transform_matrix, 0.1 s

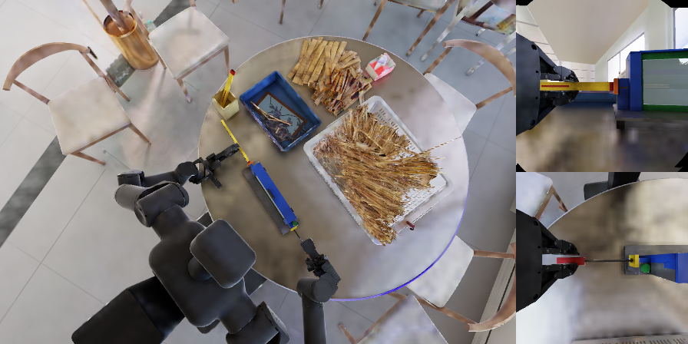R 303 -263 80, 1 12 -99, 99 -11 0, 20. L 354 361 77, 100 -9 0, 0 0 -100, 21. Camera 182 -24 1450, 13 16 -98, 78 -62 0
right matrix: 0.105 0.994 0.014 0.303 0.987 -0.106 0.117 -0.263 0.118 0.001 -0.993 0.080; gripper: 0.020
left matrix: -0.094 0.001 0.996 0.354 -0.996 0.005 -0.094 0.361 -0.005 -1.000 0.001 0.077; gripper: 0.021

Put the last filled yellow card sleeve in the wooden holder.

right matrix: 0.100 0.995 0.016 0.307 0.987 -0.101 0.127 -0.229 0.128 0.003 -0.992 0.081; gripper: 0.015
left matrix: -0.096 0.001 0.995 0.354 -0.995 0.004 -0.096 0.361 -0.004 -1.000 0.000 0.077; gripper: 0.000
